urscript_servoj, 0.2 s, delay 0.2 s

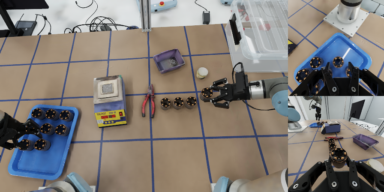R joints 58 -74 126 -108 -36 -130, 488 -264 90, 16 86 -49, 98 -18 0, 51. L joints -44 -90 -125 -76 93 187, 306 513 91, -30 -23 -93, -61 80 0, 70. Camera 179 -8 793, 41 4 -91, -3 -100 -6
servoj([1.0180, -1.2971, 2.1970, -1.8925, -0.6240, -2.2620]) # right
rq_move(108) # right
servoj([-0.7761, -1.5742, -2.1871, -1.3246, 1.6202, 3.2641]) # left
rq_move(51) # left

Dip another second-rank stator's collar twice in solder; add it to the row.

servoj([0.9716, -1.3198, 2.2585, -1.9100, -0.5883, -2.2582]) # right
rq_move(223) # right
rq_move(50) # left
